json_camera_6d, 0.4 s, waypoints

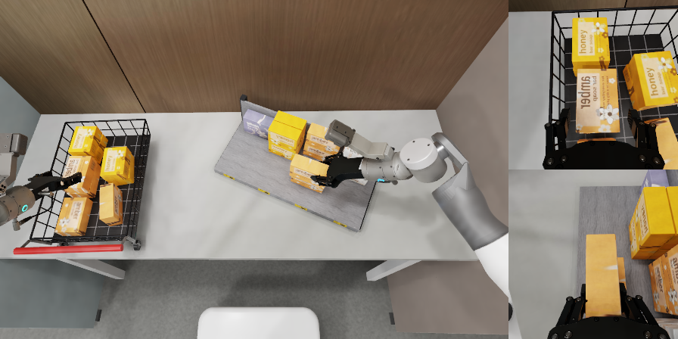R 162 4 793, -61 7 79, 42 -82 39, 34. L -490 15 803, 5 -31 95, 100 3 -4, 72. Camera 879, -3 -45 -89
{"right": {"position": [0.162, 0.004, 0.793], "rotation": [-0.671, -0.570, -0.474, 0.418, -0.819, 0.393], "gripper": 0.034}, "left": {"position": [-0.490, 0.015, 0.803], "rotation": [0.013, -0.951, -0.310, 0.999, 0.028, -0.042], "gripper": 0.072}}

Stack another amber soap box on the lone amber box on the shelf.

{"right": {"position": [0.174, -0.008, 0.823], "rotation": [-0.670, -0.571, -0.475, 0.420, -0.818, 0.392], "gripper": 0.000}, "left": {"position": [-0.489, 0.021, 0.839], "rotation": [0.015, -0.952, -0.307, 0.999, 0.029, -0.041], "gripper": 0.072}}
